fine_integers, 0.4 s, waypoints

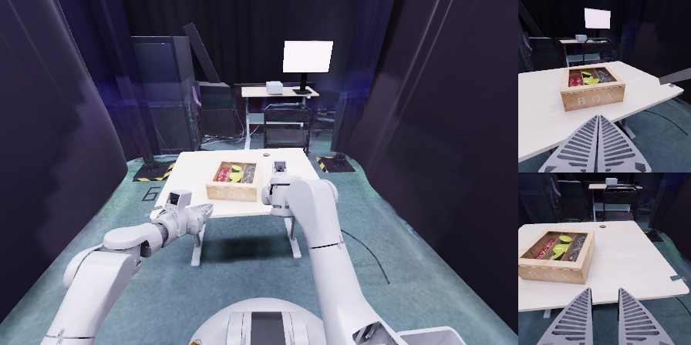R 491 -35 145, 79 -1 -62, -1 -100 0, 45. L 438 195 125, 85 -31 -42, -35 -94 0, 0. Base. Camera -118 26 632, 84 0 -55, 0 -100 1
49088,-3514,14465,28238,-95,13703,4459,43785,19471,12454,24599,-4377,15701,0,0,0,0

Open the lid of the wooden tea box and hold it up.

49089,-3524,14461,28232,-116,13682,4545,43793,19473,12460,24602,-4378,15706,0,1324,1364,-123
